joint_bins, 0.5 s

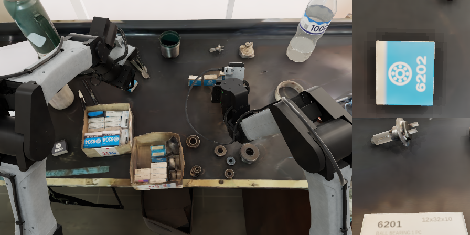R joints 26 128 60 49 25 10, 518 -134 41, 95 0 -31, -1 -100 -3, 35. L joints -11 125 102 -46 4 12, 493 198 64, 32 -14 -94, -41 -91 -1, 60. Camera -3 0 708, 49 3 -87, 2 -100 -3

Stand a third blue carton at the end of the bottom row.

128 128 128 129 128 128 80 128 128 128 128 128 128 155
